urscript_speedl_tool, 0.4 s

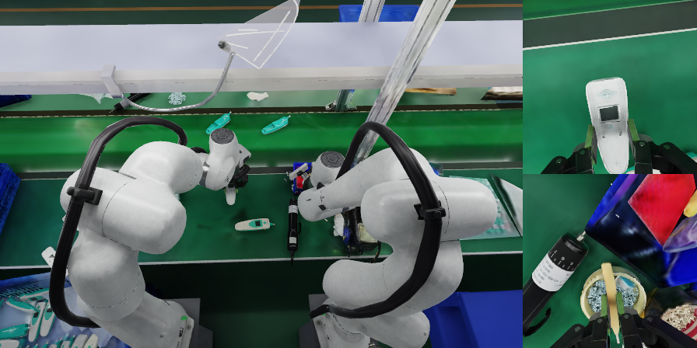R 212 1110 492, -1 100 0, 72 1 69, 11. L -106 1079 551, 0 100 0, 100 0 4, 39. Camera 1145, 1 87 50, 100 -1 0

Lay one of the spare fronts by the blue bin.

speedl(in_tool([0.000, 0.000, 0.000, 0.00, 0.00, 0.00]), a=5) # right
rq_move(254) # right
speedl(in_tool([0.005, 0.033, 0.104, 0.01, -0.01, 0.00]), a=5) # left
rq_move(255) # left
